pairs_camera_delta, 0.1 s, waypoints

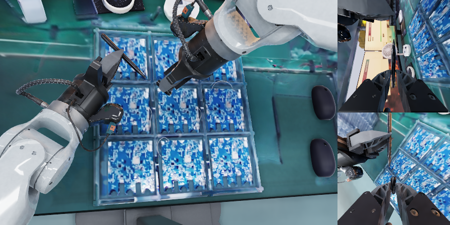R -3 -51 553, -58 38 72, 56 -46 69, 11. L -103 -117 564, 44 -75 50, -29 41 87, 10. Camera 717, 22 -27 -94

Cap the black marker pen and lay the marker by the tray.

R: position x=-2 y=+0 z=+0 rotation rx=+0.3 ry=+0.2 rz=-0.2 grip=-11 | L: position x=+4 y=-4 z=+0 rotation rx=+0.3 ry=+0.3 rz=+0.0 grip=-10
